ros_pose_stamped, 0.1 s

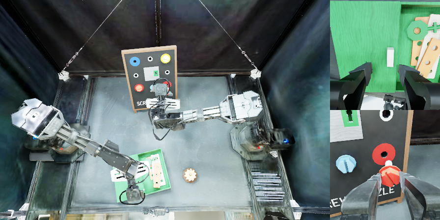R 194 -34 180, 89 -16 -42, -12 -99 11, 23. L -162 113 100, 1 3 -100, 25 -97 -2, 36. Camera -286 -20 962, 44 -1 -90, -1 -100 0
right_pose: {position: {x: 0.1935, y: -0.0338, z: 0.1802}, orientation: {x: 0.844, y: -0.021, z: 0.530, w: 0.079}}
right_gripper: {position: 0.0233}
left_pose: {position: {x: -0.1624, y: 0.1133, z: 0.0997}, orientation: {x: -0.992, y: -0.124, z: -0.004, w: 0.012}}
left_gripper: {position: 0.0361}

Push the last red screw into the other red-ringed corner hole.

right_pose: {position: {x: 0.2026, y: -0.0325, z: 0.1823}, orientation: {x: 0.843, y: -0.030, z: 0.531, w: 0.080}}
right_gripper: {position: 0.0000}
left_pose: {position: {x: -0.1603, y: 0.1127, z: 0.1017}, orientation: {x: -0.992, y: -0.129, z: -0.006, w: 0.007}}
left_gripper: {position: 0.0359}
